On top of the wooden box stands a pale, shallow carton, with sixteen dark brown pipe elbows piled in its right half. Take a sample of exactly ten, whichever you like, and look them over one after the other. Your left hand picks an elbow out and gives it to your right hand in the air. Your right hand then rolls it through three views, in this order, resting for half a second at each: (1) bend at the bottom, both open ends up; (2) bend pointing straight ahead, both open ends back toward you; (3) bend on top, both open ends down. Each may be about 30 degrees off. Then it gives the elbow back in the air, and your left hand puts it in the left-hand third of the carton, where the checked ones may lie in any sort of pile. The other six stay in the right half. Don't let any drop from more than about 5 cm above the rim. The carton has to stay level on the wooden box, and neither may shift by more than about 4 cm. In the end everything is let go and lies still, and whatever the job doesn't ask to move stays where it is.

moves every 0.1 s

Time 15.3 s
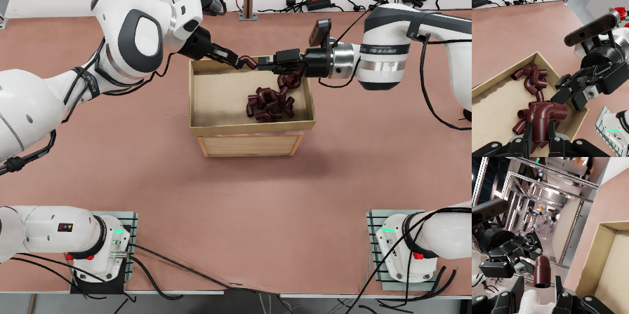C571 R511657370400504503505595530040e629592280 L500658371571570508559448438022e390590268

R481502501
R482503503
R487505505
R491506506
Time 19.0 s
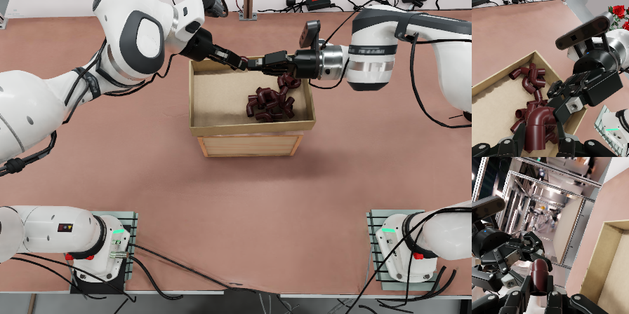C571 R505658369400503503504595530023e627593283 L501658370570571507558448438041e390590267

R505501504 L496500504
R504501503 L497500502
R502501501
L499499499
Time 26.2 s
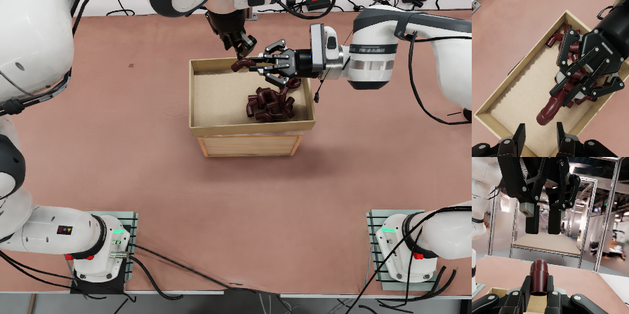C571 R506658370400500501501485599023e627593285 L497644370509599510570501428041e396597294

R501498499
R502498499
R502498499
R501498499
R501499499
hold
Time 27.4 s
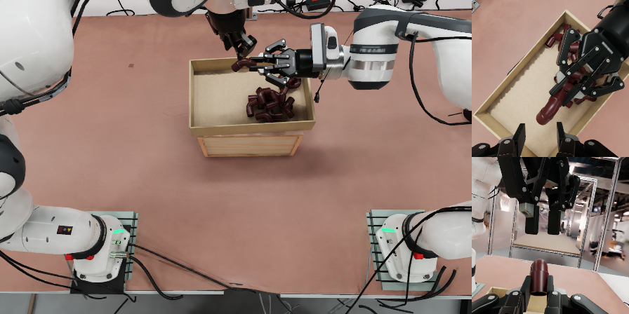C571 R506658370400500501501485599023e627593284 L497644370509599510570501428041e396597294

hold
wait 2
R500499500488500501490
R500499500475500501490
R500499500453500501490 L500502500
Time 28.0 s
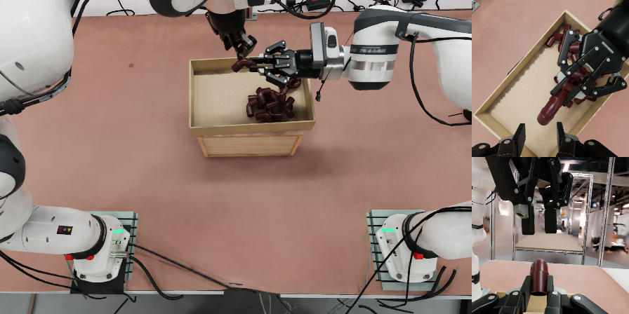C571 R507658370400500502502500600023e628593284 L497644370509599510570501428041e396597294

R500498500441500501490 L500504501
R500498501450500501490 L500504501
R500498501445500501490 L500509501501500500500
R500499501441500501490 L500513502
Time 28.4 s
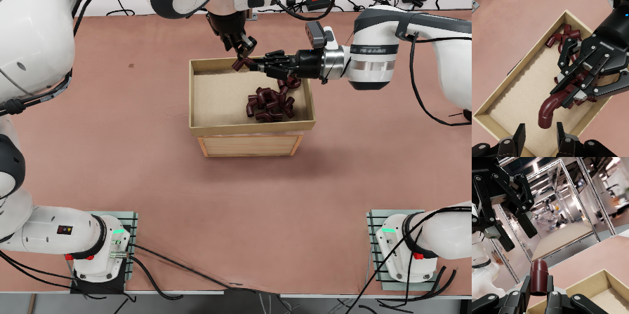C571 R507658370400501502502554584023e628593284 L498646370509599510570501428041e396597294

R500499501451500501490 L500511501
R500499501445500501490 L499513501501500499500
R500499502440500501490 L499514502
R500499502450500501490 L498510501
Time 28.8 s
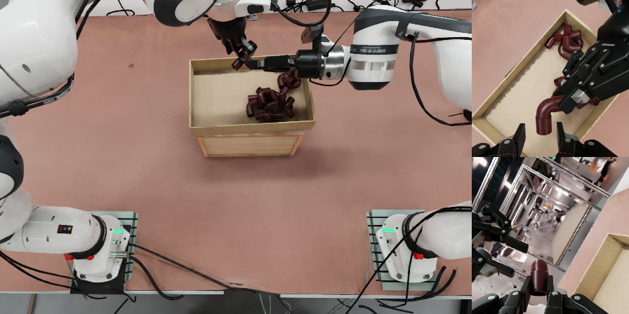C571 R507658370400501502502588547023e628593284 L498650371510599510569500428041e395596294

R500499502456500501490 L498508501
R500499502460500501490 L499505500
R500500502472500502490 L499502499
R500500502484500502490 L499501499
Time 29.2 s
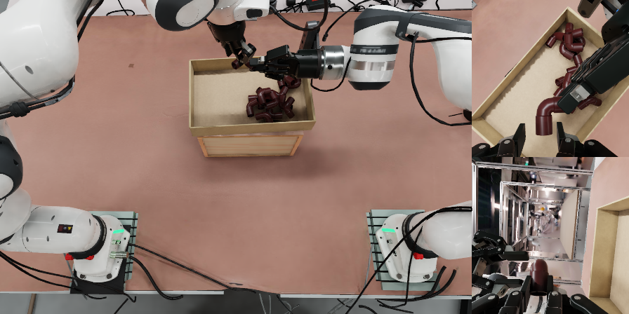C571 R507658370400501502501600506023e628593284 L498652371510599510570500428041e395596293

R500500502493500502490
R500499502496500502490
R499498503498500502490
R499498503
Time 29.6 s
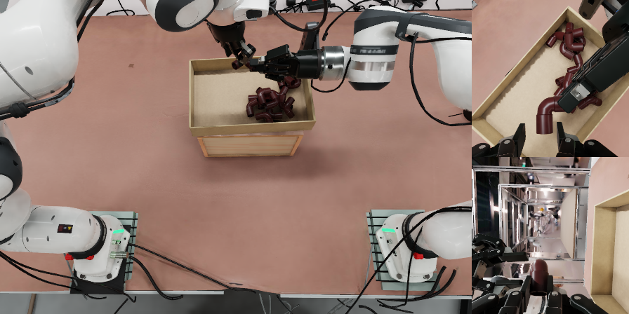C571 R507658370400501502501600501023e628593284 L498652371510599510570500428041e395596293

R499498502 L500501500
R499499502 L501505501
L501512502
R499501502 L502519503
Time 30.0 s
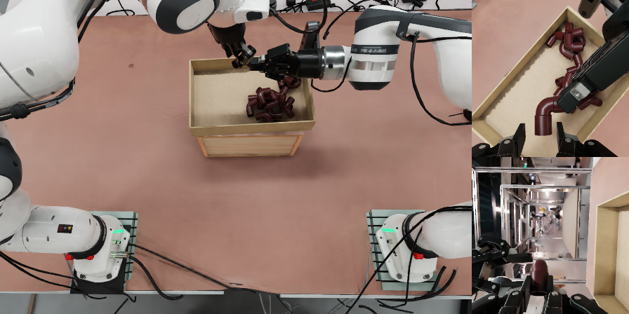C571 R507657370400500502500600501023e628593284 L498654371510599511569501428041e395596292

R499502501 L502519503
R499502501 L502516503
R498502501 L501510502
R499501501 L502504502
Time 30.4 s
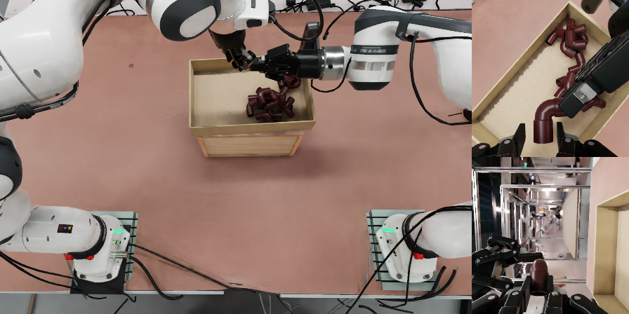C571 R507658370400500502500600500023e628593284 L498658371510599511569501428041e394596293

L502501502
L502500502
R499499502 L502500502501499500460
R499499502 L502500502501499500460
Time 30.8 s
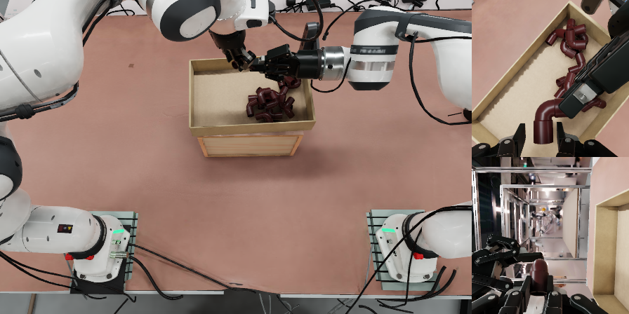C571 R507658370400500502500600500023e628593285 L498658371510599511569501428041e394596293

R499499502 L502500501501499500460
L500501502501499501475
L500501502501499501478
L500501501501499501478
L500501501501499501478
hold
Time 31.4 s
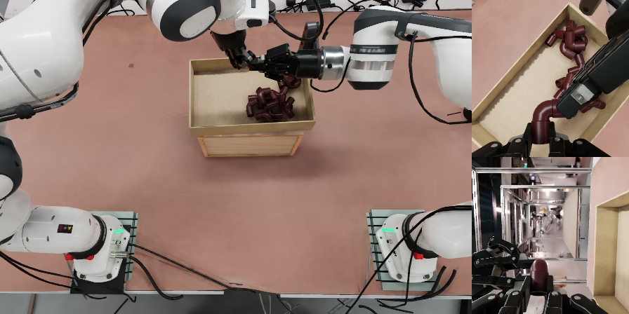C571 R507658370400500502500600500023e627593285 L498658372511599511570500428023e394596293

hold
hold
hold
hold
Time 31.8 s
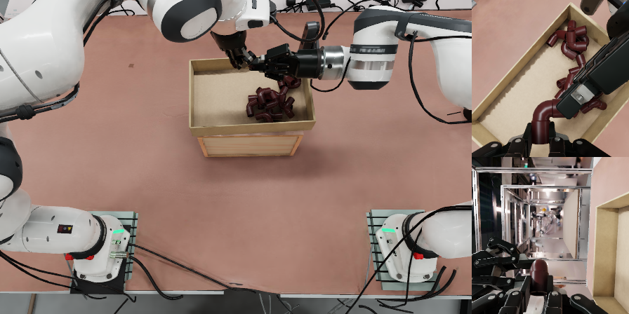C571 R507658370400500502500600501023e627594285 L498658372510599512570501429023e395596292

hold
hold
hold
R500499499499500500518
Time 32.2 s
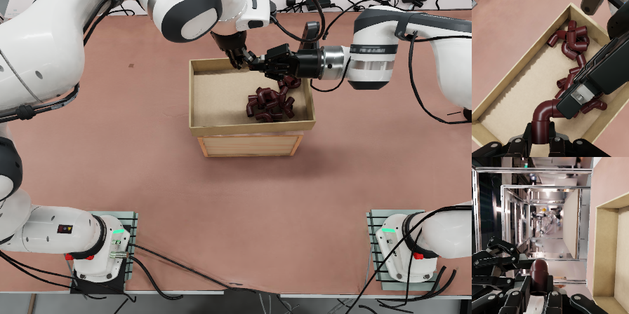C571 R507658371400500502500600501023e627594285 L498658372510599512570502429023e395596292

R500499499499500500518
R500499499499500500518
R500500499499500499511
R500502498
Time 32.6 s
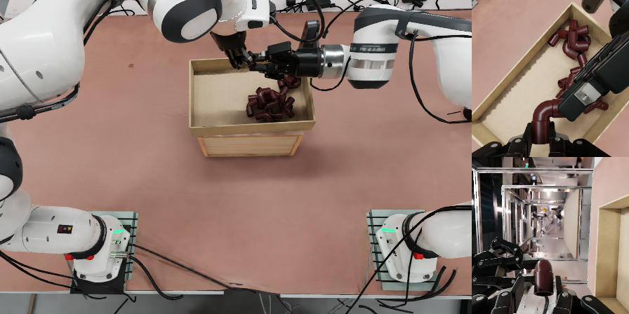C571 R506657371400499502499600501040e627594285 L498659372510599512570502429023e395596292

R501503497
R501504498
R501504498
R501504498
R501504498
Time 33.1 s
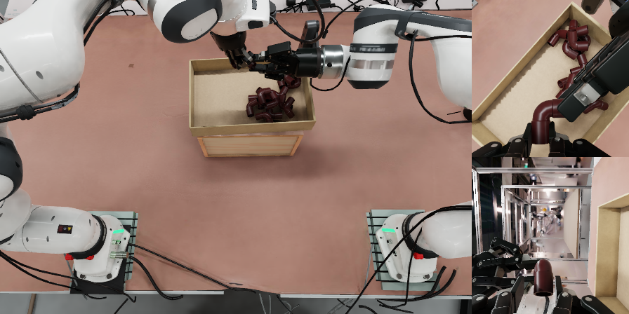C571 R506657371400499502499600500040e627594285 L498659372510599512570502429023e395596292

R501503498
R502502498
R504501499
R516500499
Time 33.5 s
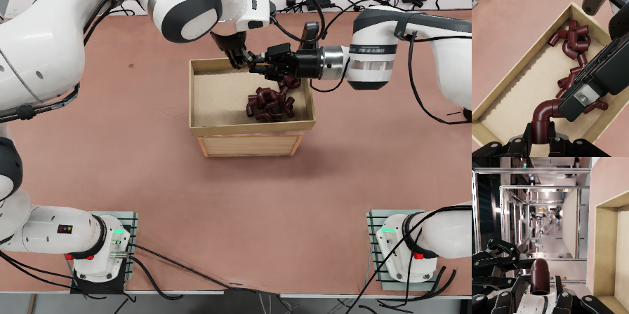C571 R506658370400500502500600500040e627594285 L498659372510599512570502429023e395596292

R528499499
R548498499 L498502502500501499490
R563494498 L496505504502500498490
R580492498 L482520514506500496490
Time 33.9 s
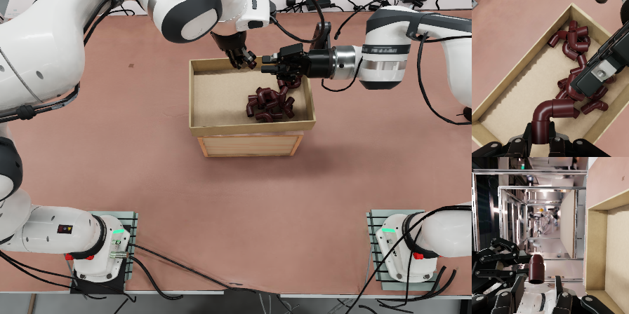C571 R517660371400502502502600500040e630592282 L499659373511599513570502429023e394596292

R590491496 L468535524510499494490
R596491495 L449551530514499493490
R598491493 L434560533516498494490
R593491493 L431562529517497496490
